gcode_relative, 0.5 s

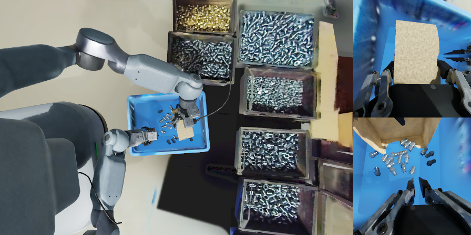R 297 67 41, 46 -1 -89, -2 -100 0, 14. L 435 89 87, -16 -45 -88, -98 -7 21, 79. Camera 400 56 1058, 2 8 -100, 98 -18 0

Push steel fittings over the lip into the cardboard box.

T1 G91 G1 X16.8 Y8.8 Z-18.4 A0.2 B-1.1 C2.0 S13.6
T2 G91 G1 X0.0 Y1.0 Z0.6 A0.0 B0.0 C0.0 S75.8
